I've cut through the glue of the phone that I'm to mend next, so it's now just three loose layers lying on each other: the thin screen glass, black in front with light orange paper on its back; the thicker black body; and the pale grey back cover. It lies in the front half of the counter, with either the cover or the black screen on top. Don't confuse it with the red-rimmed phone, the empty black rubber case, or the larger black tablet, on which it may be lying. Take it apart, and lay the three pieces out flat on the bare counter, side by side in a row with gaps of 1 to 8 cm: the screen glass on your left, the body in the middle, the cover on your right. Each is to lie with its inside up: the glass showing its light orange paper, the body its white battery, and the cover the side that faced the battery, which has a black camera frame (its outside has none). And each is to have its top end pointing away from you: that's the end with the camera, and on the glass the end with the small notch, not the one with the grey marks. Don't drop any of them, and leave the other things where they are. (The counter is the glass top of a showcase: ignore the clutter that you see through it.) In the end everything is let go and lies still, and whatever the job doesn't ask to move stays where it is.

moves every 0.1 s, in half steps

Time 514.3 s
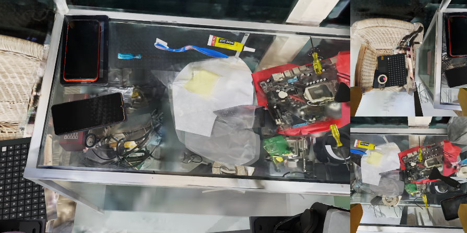C570 R589603319500588547600500499094 L411600315499587550600500501094

L511500507499506503500
L522502514495514504500
L542506528492526507500
L556504538489536512500
L563498541493542515500
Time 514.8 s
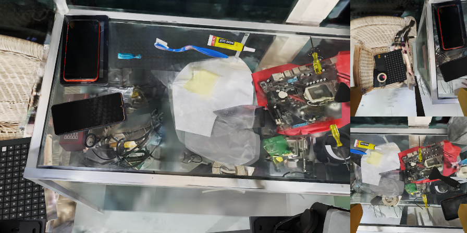C570 R589603319500588547600500499094 L419604319505591542599501486094

L561498540493544517500
L559506534493544517500
L558512532493544517500
L557520524493546517500
L558524520495546517500
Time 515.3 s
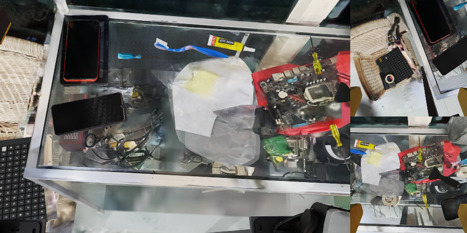C570 R589603319500588547600500499094 L433610325509595531590505457094

L557532512495546515500
L556542508493548515500
L552558498489546517500
L550568493487546517500
L533548492492534513500
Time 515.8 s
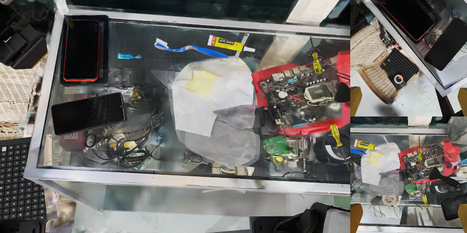C570 R589603319500588547600500499094 L445620324509598520573508432094

L530548489493532511500
L533554484493534511500
L532552482493532511500
L531552479493532511500
L530558477495532510500
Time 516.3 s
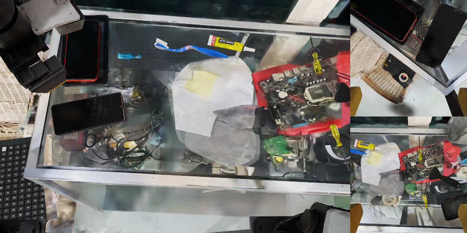C570 R589603319500588547600500499094 L452631320506599513558507418094

L529560473493532509500
L530560470493532509500
L530560470494532508500
L531564468493532509500
L525564470493530509500
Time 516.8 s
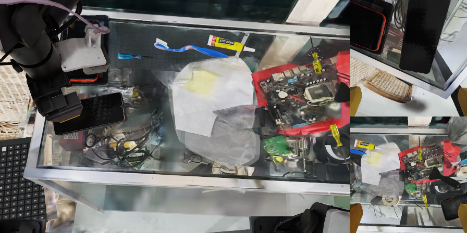C570 R589603319500588547600500499094 L458645313503600505540503408094

L521560476494524508500
L516554479496520508500
L513544483496518508500
L511536488498514505500
L506524494499510504500
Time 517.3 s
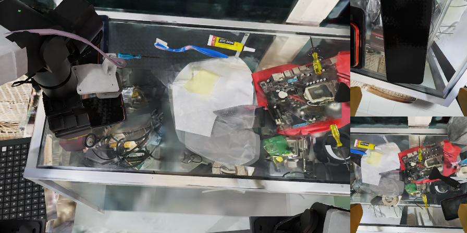C570 R589603319500588547600500499094 L462654309501600502529502404094

L503522497499508503500
L504520499501506502500
L504522499499506503500
L503522497499506503500
L504522499499506503500
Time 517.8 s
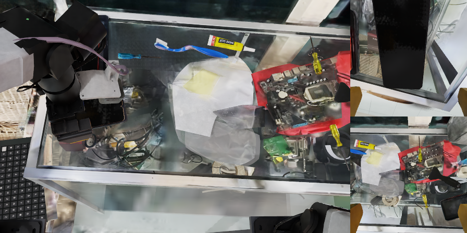C570 R589603319500588547600500499094 L462658308500600501527501404094

L504522499499506503500
L504518499
L502512499
L503506501
L503506503
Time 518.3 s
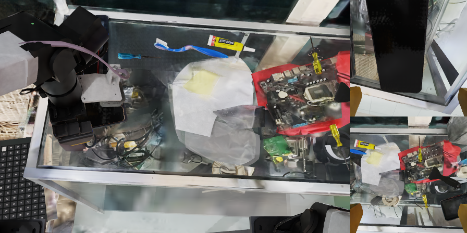C570 R589603319500588547600500499094 L462660307499600500526501403094

L503506503
L503504501
L503504501
L503504501
L503504501
L503504501
L503504501
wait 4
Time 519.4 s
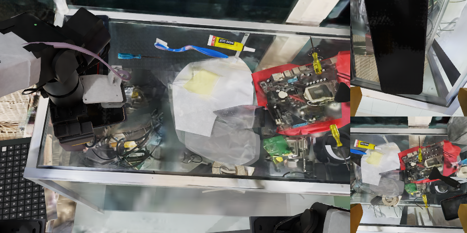C570 R589603319500588547600500499094 L462661307499600501525501403094

hold
L499520504
L498534507
L495542504
L494526500
L494520502
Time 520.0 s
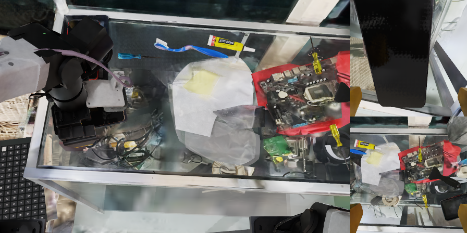C570 R589603319500588547600500499094 L463667308499600501524501403094

L496518506
L495520504
L492518503
L493516505
L494516506
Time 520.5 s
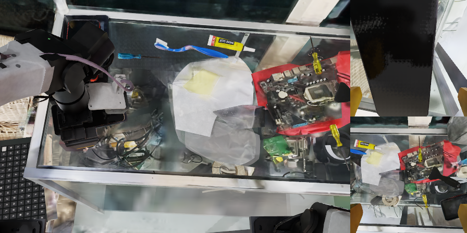C570 R589603319500588547600500499094 L463671309499600501523501403094

L494518506
L491512505
L491506503
L493500505
L493500505
L495500504
L495500504
L493498505
L493500505
L495498504
L495500504
L493500505
L493500505
L495500504
L493498505
L495504504
L495510504
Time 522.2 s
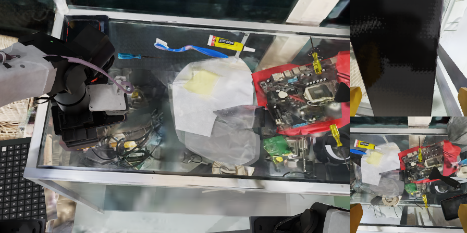C570 R589603319500588547600500499094 L463673309499600501523501403094

L493510505
L492506503
L492502503
L493500505
L493500505
L495500504
L495500504
L495500504
L493500505
L493500505
L495500504
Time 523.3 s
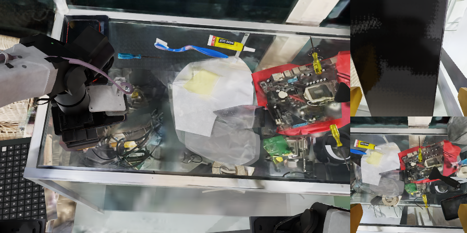C570 R589603319500588547600500499094 L463674309499600501523501403094

L496500501
L496500501
L497498503
L497498503
L497498503
L497498503
L497498503
L497498503
L497498503
L497500503502498499495
L499502503502498499495
L500502500500498500494
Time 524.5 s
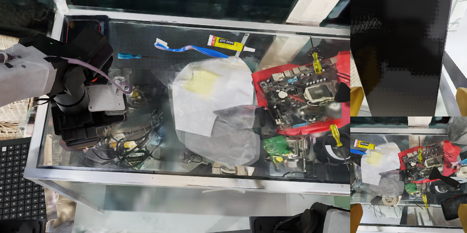C570 R589603319500588547600500499094 L462675309499600501524501403089

L498502501500498500494
L500500500500500500494
L499500498500500500494
L499500498500500500494
L499502498500500500494
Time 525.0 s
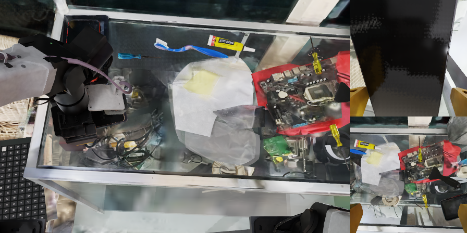C570 R589603319500588547600500499094 L462675310498600502524502403079

L501500497499500498494
L501500496497500499494
L501502496497500499494
L501500496497500499494
L502500495497500499494
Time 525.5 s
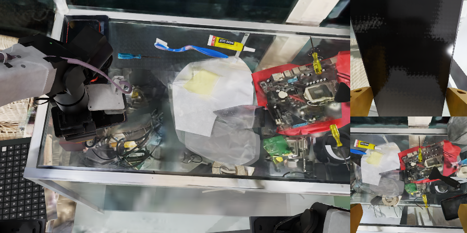C570 R589603319500588547600500499094 L462675310498600503524503403071

L502502495497500499495
L501502496497500499494
L501502496497500499495
L502502495497500499495
R490500497502498506500 L504472499499498496506
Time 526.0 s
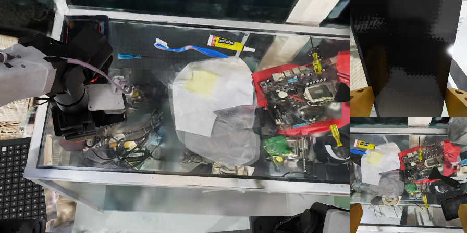C570 R589603319500588547600500499094 L462675310498600502524503403067

R481500494503494509500 L508442504502498495500
R479500495503494509500 L511440507504498494500
R462498494509490520500 L529418522506496481500
R447496493513486529500 L540402524503494471500
R451494494511488526500 L537416521503494473500
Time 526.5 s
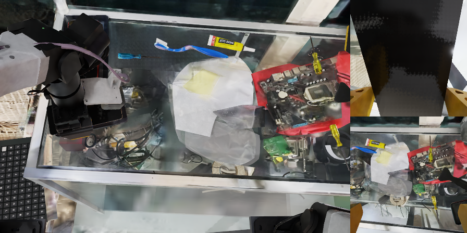C570 R585604319492588547600507503094 L461668309498600497525498403067

R441494495511486530500 L555434517496494465500
R433498496512484534500 L564450507483492459500
R423504493513480542500 L577446507478490450500
R416504491514478546500 L583446507476490445500
R412504491514476546500 L586442503475490441500
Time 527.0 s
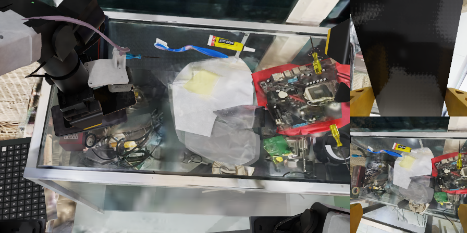C570 R574607318469580552595527514094 L471659311521597489528483406067

R409506490513476548500 L588438503475490441500
R409508488511476549500 L591438504476490438500
R410510485509476550500 L592436508476490438500
R412512485509476550500 L589436505474488439500
R413514482508476548500 L589436507474488439500
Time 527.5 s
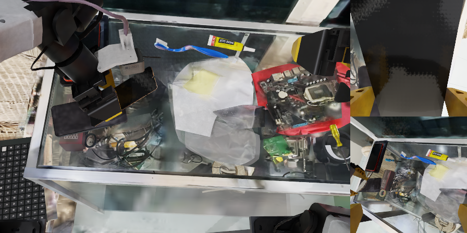C570 R562611319446566553584546528094 L482653311547585478526463411067

R414518479507476549500 L587444495470490440500
R414522478505476549500 L586452484467490442500
R417526474503476550500 L584452485464490441500
R418530472498474549500 L580454480462492441500
R419534469496474548500 L575460478459492444500
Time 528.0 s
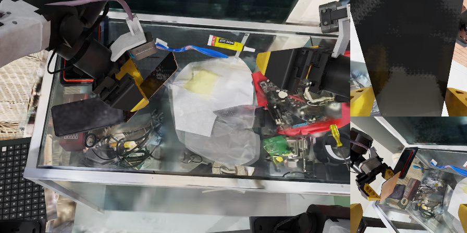C570 R546619319423540550563562547094 L497648314576559475515445418067

R421538469496474548500 L574460474457494445500
R425548469489476546500 L568460470454496448500
R432558471479476543500 L560464466450498454500
R448556474472480533500 L542470464450500467500
R455556474472482529500 L535478462448502472500
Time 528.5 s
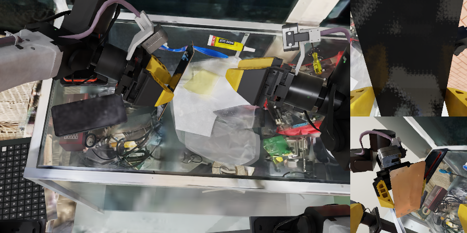C570 R533628317410517540539572558094 L510644315593529476499437422067

R458542477481484526500 L533482467451504475500
R460540478483484523500 L530490466449506482500
R470540481479488518500 L521500465448508491500
R473532484482490515500 L516502469453506493500
R476526485486490514500 L517502475458506496500
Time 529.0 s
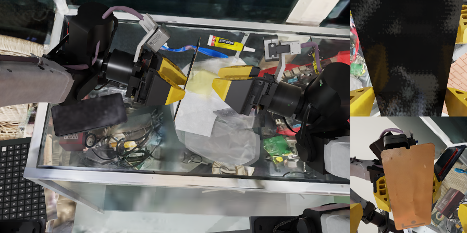C570 R527633316406505534525576560094 L515641314596509475488431429067

R478524486487492511500 L517504477461506499500
R485522488486494507500 L514506478466506501500
R492506494491496505500 L507494485479506501500
R496490499499498503500 L504484492487506500500
R496488499 L504482492496506499500
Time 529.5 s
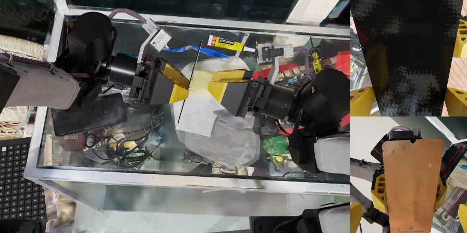C570 R526636315405502532521579558094 L517641313597504474487423438067

R496490499 L504482492497506499500
R496486499 L504482492499506498500
R496484499 L504482492501506497500
R496484499 L506482492501506497500
R496484499 L506482492501506497500
R496484499 L504482492501506497500
R496484499 L504482492501506497500
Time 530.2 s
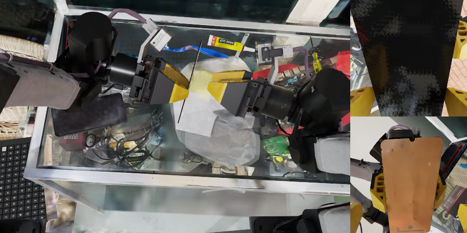C570 R526636315405503532521579557094 L517641313597504474487422439067

R496486499 L504482492501506497500
R496488499 L506482492501506497500
R498492501 L506482492501506497500
R498494501 L504484494501506497500
R498494501 L504482494501506497500
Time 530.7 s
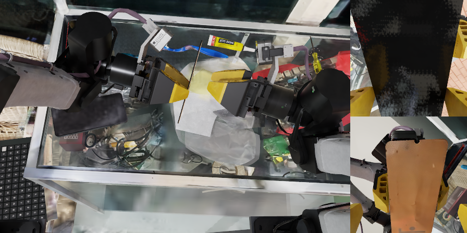C570 R525635315405502531521579558094 L517641313597504474487421439067

R498494501 L504482494503506497500
R498494501 L504482494503506497500
R498494501 L504484494503506497500
R498494501 L504482494503506497500
R498494501 L504484494503506497500
L505484496503504497500
L505484496503504497500
L505484496503504497500
L505484496503504497500
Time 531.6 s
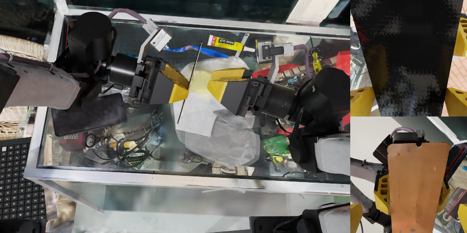C570 R525634315405502531521579558094 L517641313596504474487421440067

R486506509497498503500 L503492497502502499500
R474512516493496505500 L500502500500500500500
R479518518489498504500
R480524516485500501500
R478518516490502501500
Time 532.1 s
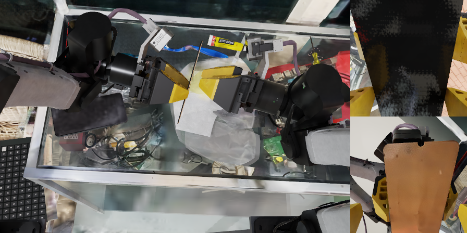C570 R521634316403500526516580558094 L517641313596504474487421440067

R477516519492504501500
R488518519492506501500
R491516518493508498500
R490516519493508498500
R487518517493508498500
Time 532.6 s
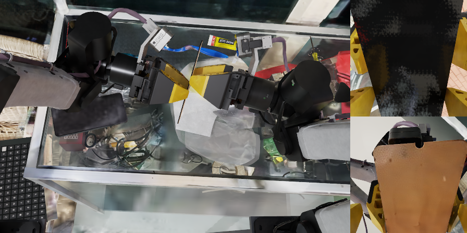C570 R517635317403500525515581557094 L517641313596504474487422439067

R491518516493508498500
R498516513495508498500
R505510509499508498500
R507510508499508498500
R507510508499506498500
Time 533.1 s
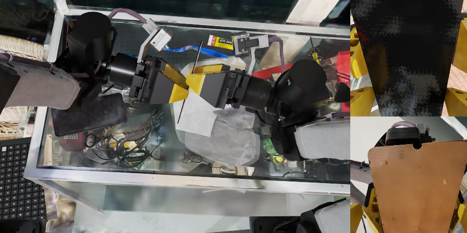C570 R516635317403500526515582556094 L517641313596504474487421440067

R506510506499506498500
R506510506499506498500
R506510506499506498500
R506510506499506498500
R506510506499506498500
R506510506499506498500
R506510504
R505510502
R504508501
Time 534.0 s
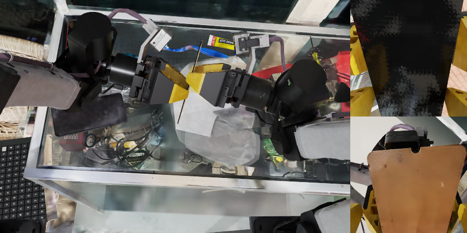C570 R516635318404500528516581556094 L517641313596504474487421440067

R504510501
R502510499
R502508499
R502508499
R504508499
R504508499
R504508499
R501508497
R502506499497500499495
R501504504500500500495
R501504504500500500491
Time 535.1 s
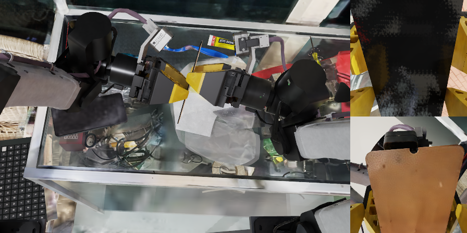C570 R516635318404500528517581556088 L517641313596504474487421440067

R501502502500500500491
R499504503500500500491
R499504503500500500491
R501504502500500500491
R501504502500500500491
